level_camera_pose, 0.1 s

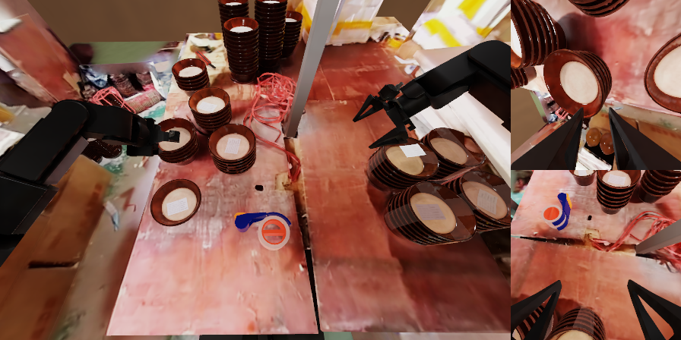R 311 370 340, -60 79 -9, -14 0 99, 99. L -304 429 339, 0 91 41, 0 41 -91, 38. Base. Camera 599, 0 87 50, 100 0 0
R578593335440579491486500599099 L424607335500591541500541409038 B500500500

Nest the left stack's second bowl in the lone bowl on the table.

R578592335440579491486500599099 L425610335500591541500541409038
